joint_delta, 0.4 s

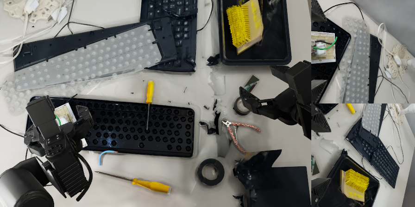R joints 8 -30 -3 -135 -20 67 21, 456 -212 145, 65 39 -65, 52 -86 0, 86. L joints 12 20 -1 -133 72 55 71, 402 266 107, 62 24 -75, 36 -93 0, 106. Camera 152 45 1091, 26 -2 -96, -6 -100 0

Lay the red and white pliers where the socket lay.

R501375614488506549549499 L500509495501506491504499
